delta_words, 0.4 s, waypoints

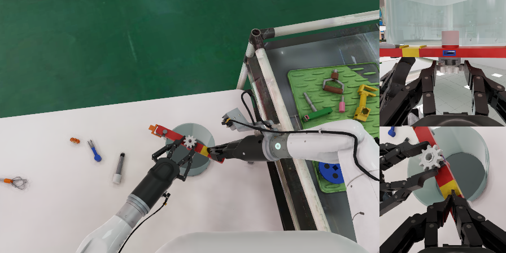R 65 880 300, -60 77 22, 72 40 56, 0. L -3 878 325, 56 22 80, -82 -1 57, 40. Camera 1037, 0 92 40, 100 0 0

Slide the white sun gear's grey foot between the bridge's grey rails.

R right 4 down 3 near 1 tipright 1 L down 1 near 1 open 11
